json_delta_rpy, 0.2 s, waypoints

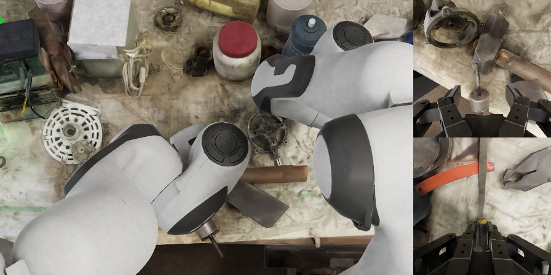R 422 -171 25, -4 13 -99, -94 -34 0, 14. L 206 20 97, -4 12 -99, 56 -82 -12, 64. Camera -23 -10 1244, 29 2 -96, 7 -100 0

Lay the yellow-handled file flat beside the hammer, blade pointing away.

{"right": {"position": {"x": 5.8, "y": -11.6, "z": 2.9}, "rotation": {"roll": -0.3, "pitch": 0.3, "yaw": -0.5}, "grip": 0.00}, "left": {"position": {"x": 51.1, "y": 64.8, "z": 38.2}, "rotation": {"roll": -2.0, "pitch": -1.0, "yaw": -5.5}}}
